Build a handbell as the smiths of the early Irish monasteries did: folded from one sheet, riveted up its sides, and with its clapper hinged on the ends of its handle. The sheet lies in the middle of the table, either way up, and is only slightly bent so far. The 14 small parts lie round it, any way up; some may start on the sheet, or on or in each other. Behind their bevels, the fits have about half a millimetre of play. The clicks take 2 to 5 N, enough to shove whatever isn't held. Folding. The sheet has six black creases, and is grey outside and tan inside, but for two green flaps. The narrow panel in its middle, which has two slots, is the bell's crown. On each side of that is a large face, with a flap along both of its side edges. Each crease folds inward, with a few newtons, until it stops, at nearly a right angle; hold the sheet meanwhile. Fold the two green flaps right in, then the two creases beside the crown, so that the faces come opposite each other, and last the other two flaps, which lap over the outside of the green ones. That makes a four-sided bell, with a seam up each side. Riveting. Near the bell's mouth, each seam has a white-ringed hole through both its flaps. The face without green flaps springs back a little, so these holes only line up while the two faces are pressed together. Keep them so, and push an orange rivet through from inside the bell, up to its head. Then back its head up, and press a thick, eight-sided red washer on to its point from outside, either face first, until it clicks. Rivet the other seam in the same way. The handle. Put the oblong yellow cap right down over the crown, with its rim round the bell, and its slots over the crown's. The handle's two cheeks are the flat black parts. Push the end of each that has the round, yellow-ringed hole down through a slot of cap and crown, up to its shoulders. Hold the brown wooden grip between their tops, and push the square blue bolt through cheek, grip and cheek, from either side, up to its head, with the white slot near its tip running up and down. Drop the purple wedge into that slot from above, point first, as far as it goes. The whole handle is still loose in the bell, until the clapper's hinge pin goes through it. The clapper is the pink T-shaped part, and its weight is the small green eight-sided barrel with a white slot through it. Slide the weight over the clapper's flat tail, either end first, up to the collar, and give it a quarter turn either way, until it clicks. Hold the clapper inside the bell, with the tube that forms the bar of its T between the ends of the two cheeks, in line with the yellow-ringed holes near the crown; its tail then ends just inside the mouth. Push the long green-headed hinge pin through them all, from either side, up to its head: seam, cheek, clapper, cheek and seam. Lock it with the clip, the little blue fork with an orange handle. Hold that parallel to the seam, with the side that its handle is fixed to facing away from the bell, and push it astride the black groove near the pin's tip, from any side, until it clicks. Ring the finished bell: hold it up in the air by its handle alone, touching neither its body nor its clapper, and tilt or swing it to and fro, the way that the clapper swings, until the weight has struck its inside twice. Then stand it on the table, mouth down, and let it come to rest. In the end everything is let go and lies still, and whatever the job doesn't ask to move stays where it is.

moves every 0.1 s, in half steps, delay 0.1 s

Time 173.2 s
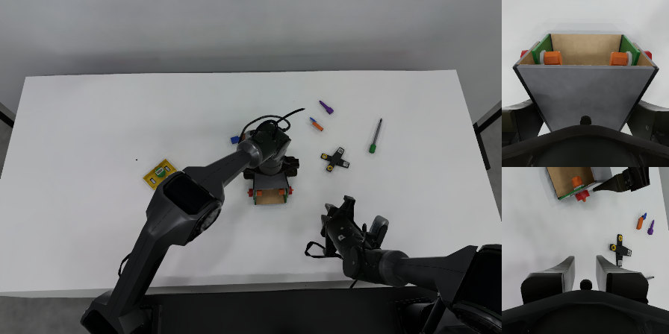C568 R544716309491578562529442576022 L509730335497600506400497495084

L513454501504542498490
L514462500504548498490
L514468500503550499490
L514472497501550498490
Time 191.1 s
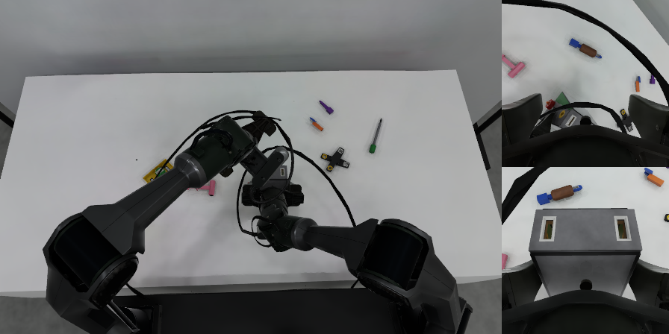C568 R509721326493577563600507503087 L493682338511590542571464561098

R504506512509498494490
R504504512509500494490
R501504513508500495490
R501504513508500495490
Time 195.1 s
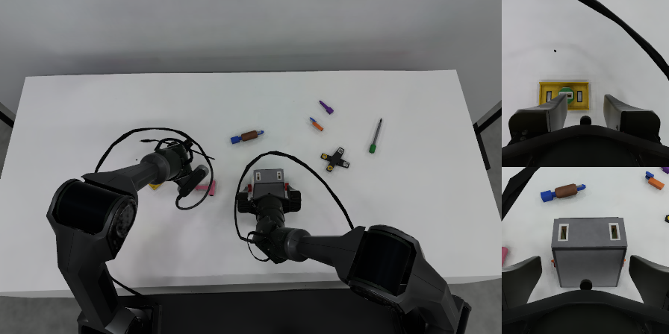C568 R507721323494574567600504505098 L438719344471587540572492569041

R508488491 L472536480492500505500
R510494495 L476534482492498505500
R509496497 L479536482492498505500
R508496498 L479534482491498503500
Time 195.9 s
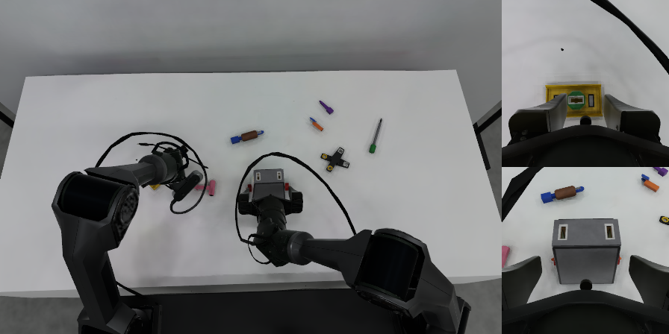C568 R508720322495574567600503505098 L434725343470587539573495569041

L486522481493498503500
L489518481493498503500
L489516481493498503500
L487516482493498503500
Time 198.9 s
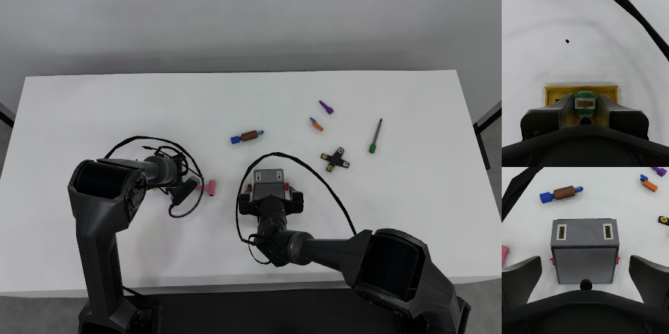C568 R508719322495574567600503505098 L430737343468588535571498570027

L500478500
L500454500
L503436499503496495490
L507426497504492491490
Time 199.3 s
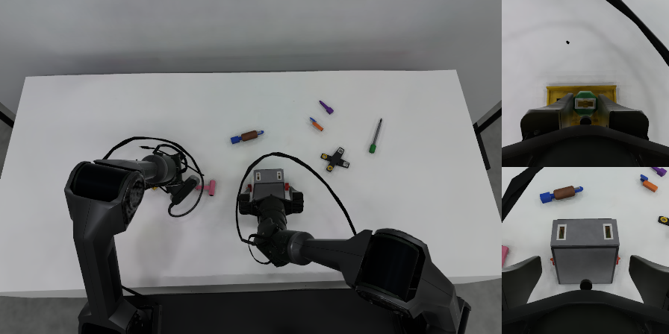C568 R508719322495574567600503505098 L430734343469588535571497570027

L516452489506484480490
L525478483505478470490
L534500481507472464490
L539506484507472459490
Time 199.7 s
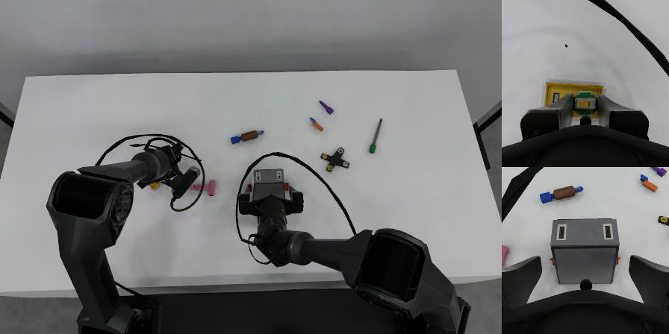C568 R508719322495574567600503505098 L433726343476590536564487576027

L539506487510470459490
L540504490510468459490
L539502492510468459490
L539502494510466459490
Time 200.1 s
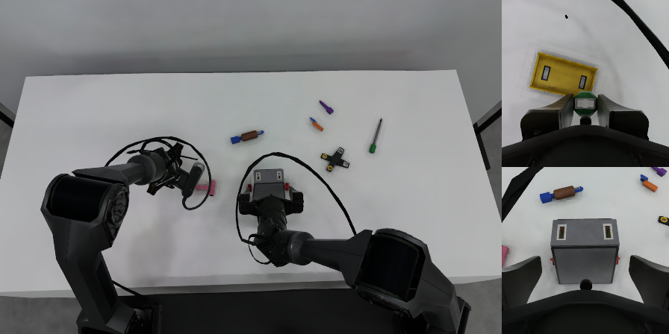C568 R508719322495574567600503505098 L440728341491592538544470584027

L538498496510466459490
L537496498510466459490
L535494501507466459490
L532494502507466459490
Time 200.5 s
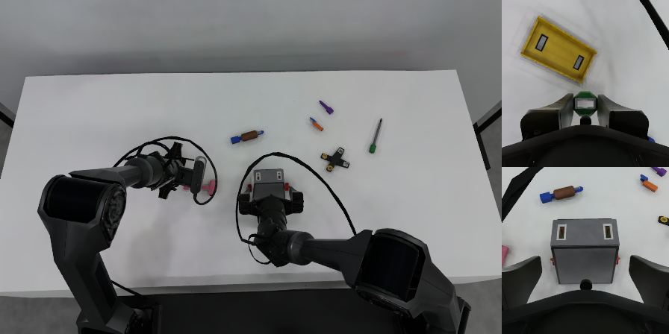C568 R508719322495574567600503505098 L445729341502591541524460588027

L530492505507464459490
L529492507509466460490
L527490510509464460490
L524490511509464460490
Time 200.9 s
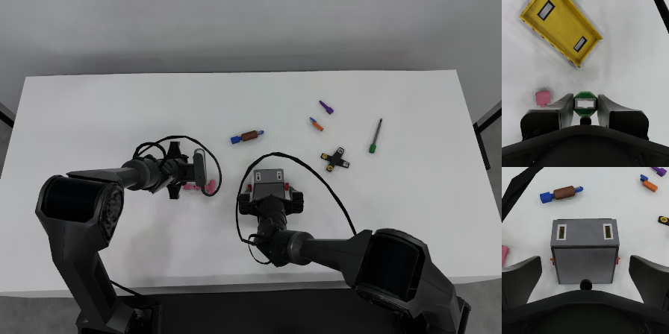C568 R508719322495574567600503505098 L450729342513587547494453588027

L520490513507464459490
L519492515506464461490
L516494515506464461490
L514494516507464464490
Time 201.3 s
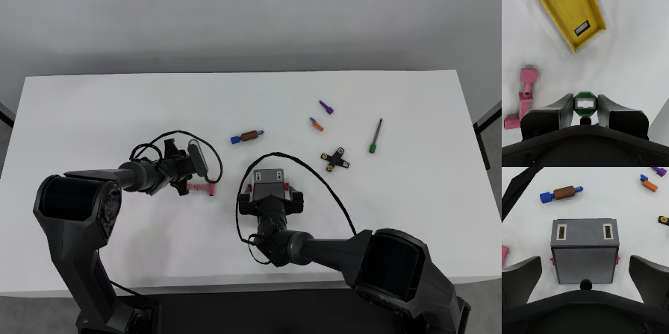C568 R508719322495574567600503505098 L452727345519582553470453583027

L510494518508462462490
L505492522508462462490
L501492524508462462490
L497492527508460462490
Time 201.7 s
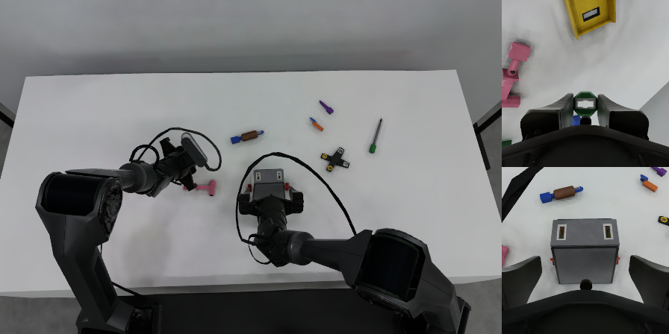C568 R508719322495574567600503505098 L454727348523576561446458573027

L492494528509460463490
L488494530508460465490
L482494531510460466490
L478492534512460467490
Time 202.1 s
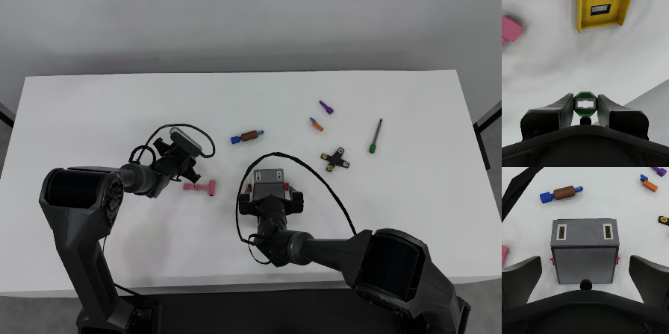C568 R508719322495574567600503505098 L453727353522569569425467558027

L473490538514458466490
L471490541514458466490
L467490541516458468490
L462490540518458469490
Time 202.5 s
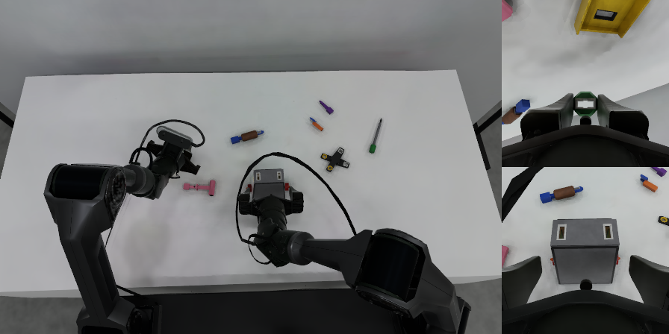C568 R508719322495574567600503505098 L449728357516563576410478537027

L457492537518458471490
L453492536518458471490
L448500533520458472490
L444506531522458474490
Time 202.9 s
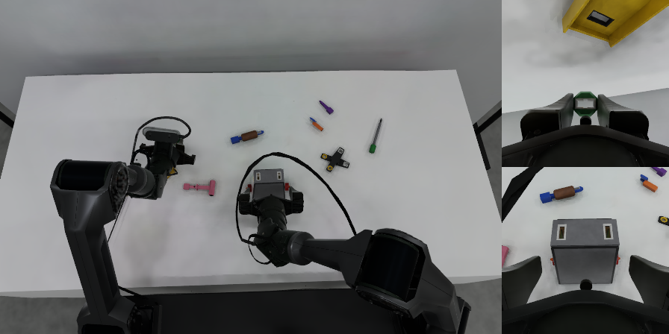C568 R508719322495574567600503505098 L443729362506556583401490514027

L456528524517466480490
L470542517514478485490
L485532512510488492490
L495520508508494495490
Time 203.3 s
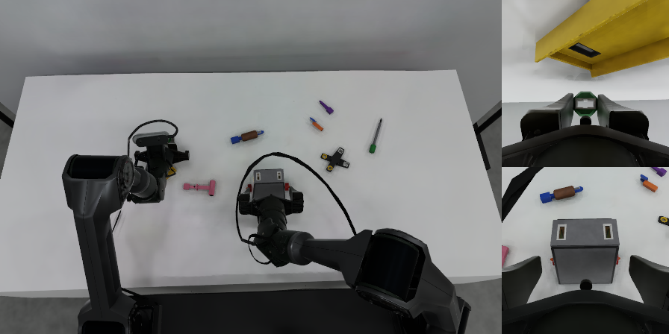C568 R508719322495574567600503505098 L436736365496551586400499496027

L499510509508498495490
L501506510509498497490
L502508508507498497490
L502506504
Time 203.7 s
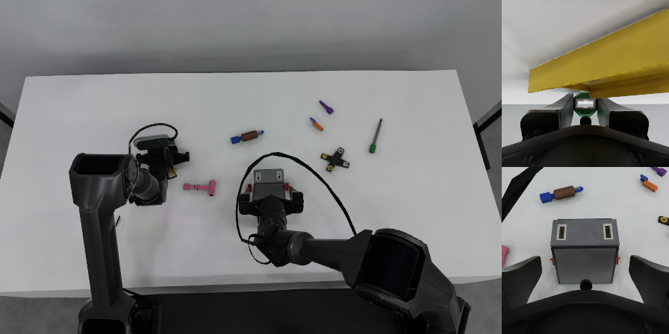C568 R508719322495574567600503505098 L436739366495548588400500495027

L501506498
L502506497499500497514
L502506497499500497509
L502506497499500497507
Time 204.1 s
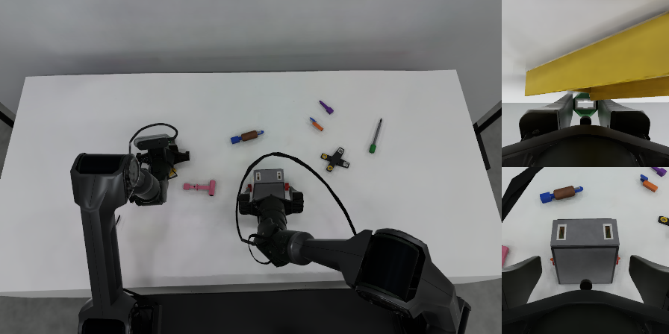C568 R508719322495574567600503505098 L436739367495547588400500494032

hold
hold
hold
hold
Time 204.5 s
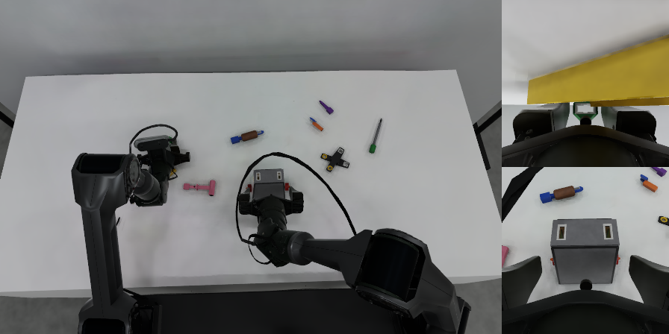C568 R508719322495574567600503505098 L436740366495548588400501494036

hold
L502486489
L503474481
L503466473
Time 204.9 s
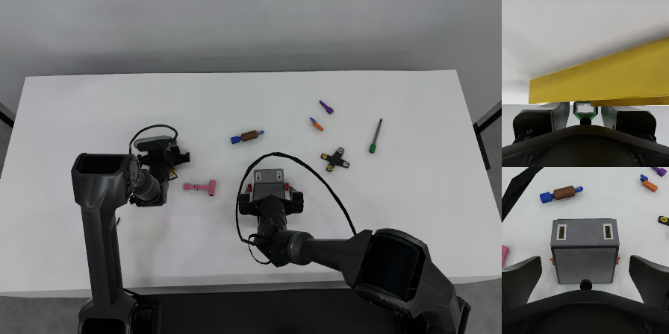C568 R508719322495574567600503505098 L436739365495548587400501494036

L504460472
L505470482
L504480491
L505490496
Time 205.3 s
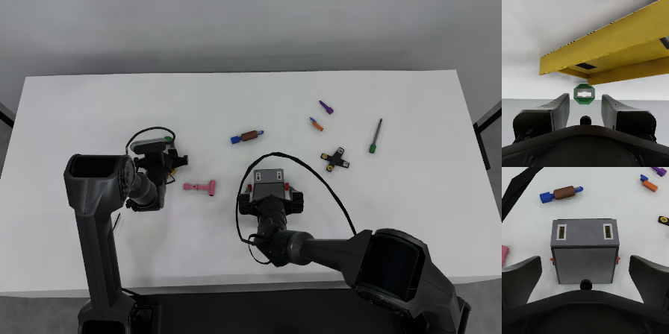C568 R508719322495574567600503505098 L436735362495548588400501494036

L507492497
L506492499
L506492499
L506494499
L503496499
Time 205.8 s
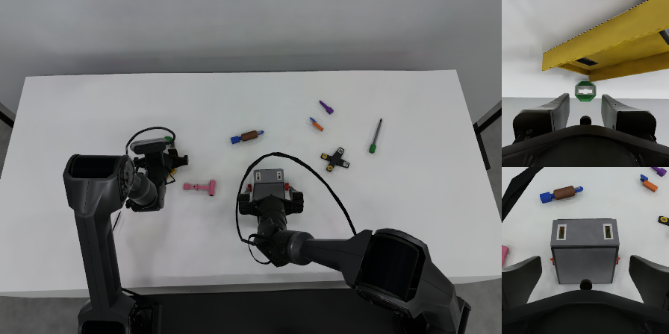C568 R508719322495574567600503505098 L436734361496548588400501494036

hold
hold
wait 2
L491500499493500507526
L481500500486502515526
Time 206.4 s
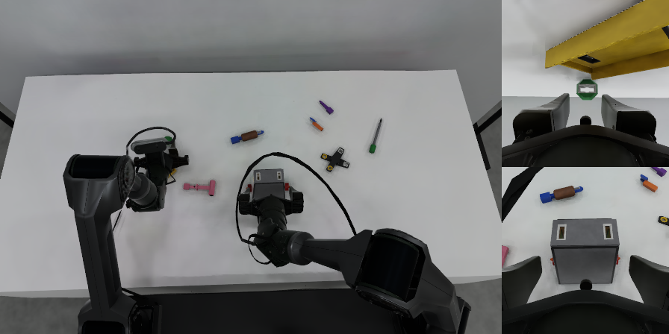C568 R508719322495574567600503505098 L436734362496547588400501494049

L473502497475506524513
L466504494468508532500
L465502492463512531500
L468496491463514528500
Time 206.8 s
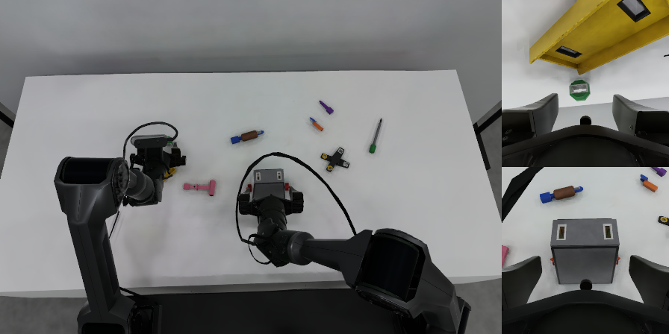C568 R508719322495574567600503505098 L434733360493557582401488500061

L474496485462518526500
L479496482462522523500
L485498479460524517500
L489498476460526515500
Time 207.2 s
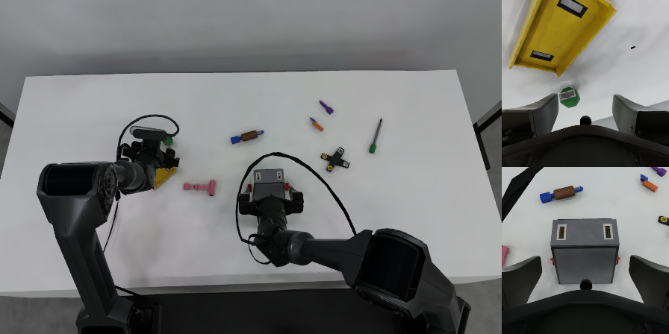C568 R508719322495574567600503505098 L430732357492571570404476514061

L496498473460528510500
L501498472461530506500
L505498470463532502500
L509498468462534500500
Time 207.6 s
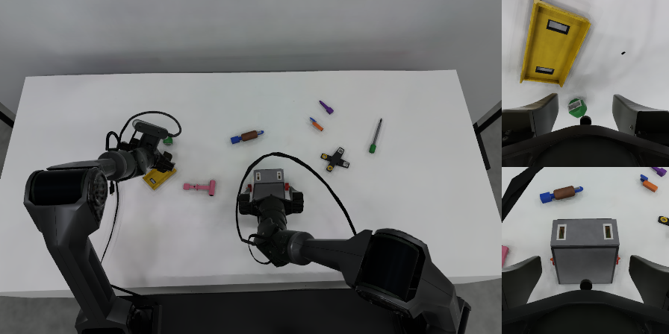C568 R508719322495574567600503505098 L429731352497584554409476534061

L513494468464538496500
L516492468467536493500
L519490467469536492500
L518490471475534491500
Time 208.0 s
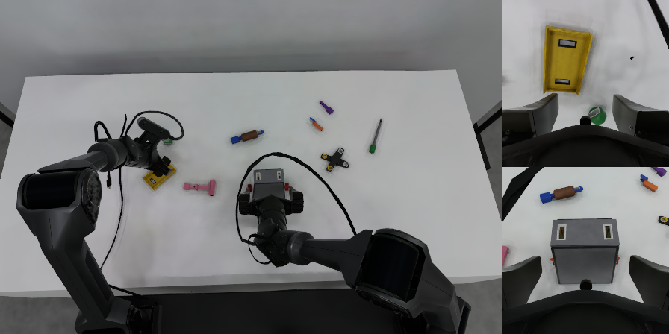C568 R508719322495574567600503505098 L431730347508593537418485555061

L515490476479528491500
L512498484485520493500
L509506489490512494500
L509514494492510495500
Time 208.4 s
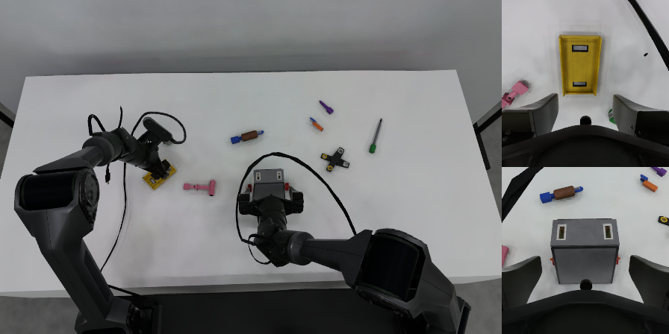C568 R508719322495574567600503505098 L433728344515595526426494567061

L508520495492510495500
L506520494490508494500
L504514493492506495500
L502510494493504496500
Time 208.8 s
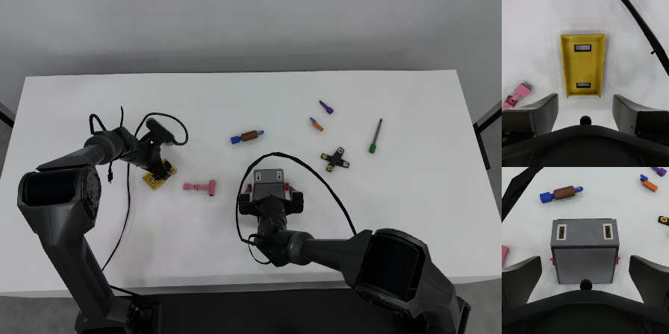C568 R508719322495574567600503505098 L435730344518596523429496570061

L500506496
L499506497
L499504497
L499504497
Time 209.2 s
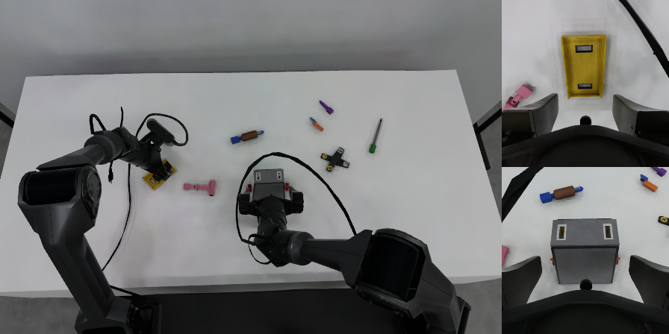C568 R508719322495574567600503505098 L435731344519596523429497571061

L499504497
hold
hold
hold
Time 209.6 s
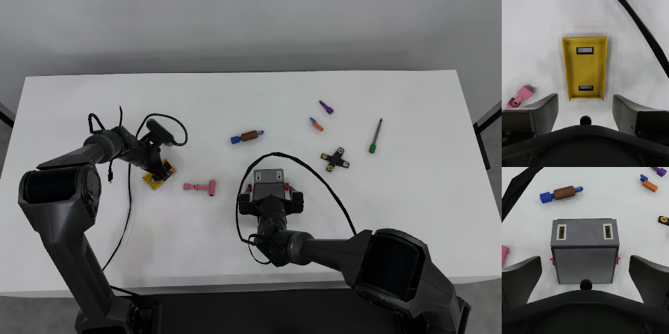C568 R508719322495574567600503505098 L435731343520596521430499571061

hold
hold
R509494494495504508466 L504522505502498501500
R518490487489508514466 L510542511502496501500
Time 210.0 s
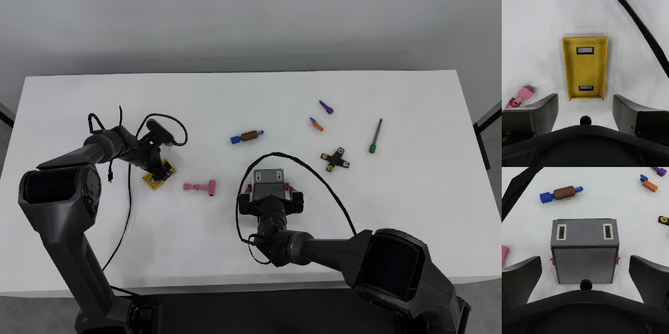C568 R509719322495574567600503505091 L435731343520596520430500571061

R526482474479512525480 L509548513
R532478466474514533500 L507540514
R533474459472516537500 L506526513
R531472458472516539500 L504518512
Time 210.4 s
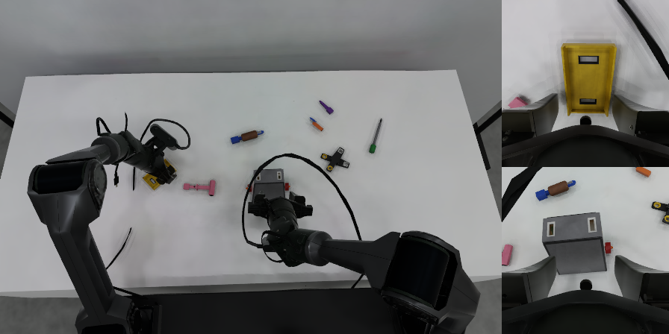C568 R513715317489579560599515498065 L435739343520596519428501570061

R525472457473514542500 L505508510
R524472456475514543500 L503502509
R518470457476514544500 L505502508
R513468458476516544500 L503502507
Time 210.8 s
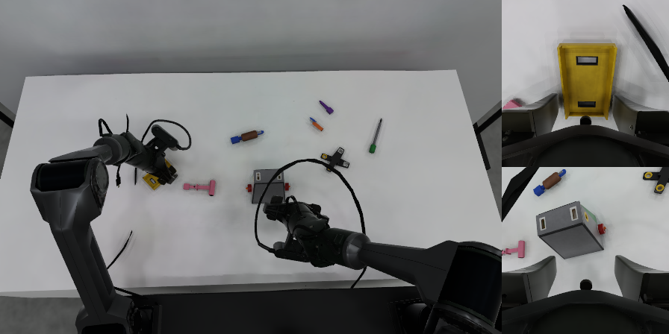C568 R518710310477583551593534487065 L436740344520596520428501569061

R508466462478516545500 L503502507502500501460
R502466463479514548500 L503502507502500501460
R499464468483514549500 L503502502502500501460
R496460473486512548500 L503502499502500501460
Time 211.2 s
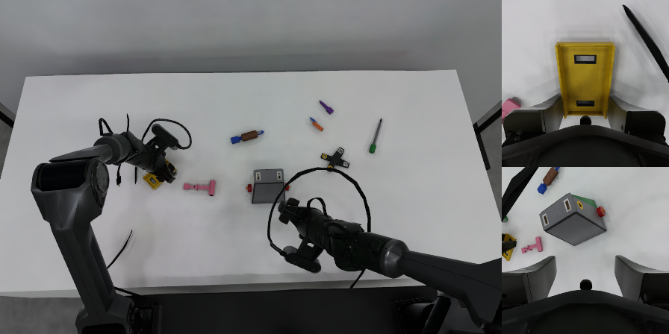C568 R521703302460580544579555472065 L436740345520596521428500570048

R491456480486514548500 L502502501502500501460
R487454487488514549500
R483450494486516551500 L499478497
R479446499488516552500 L499456497
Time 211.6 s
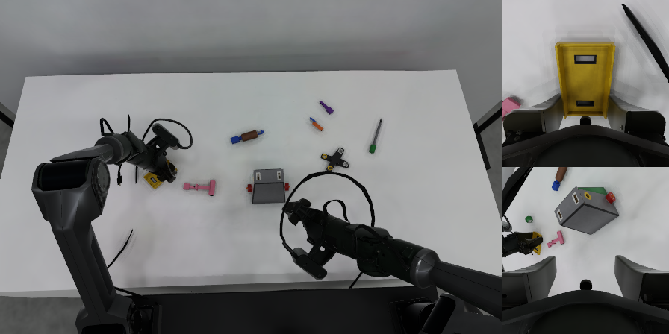C568 R520697300447573543564568464065 L436740345520596521428499570048

R478442508490518553500 L512440496496494495490
R478438512491518551500 L527430496495488490490
R479432522495518552500 L549436491490478479490
R480430528496518550500 L562440492490470472490
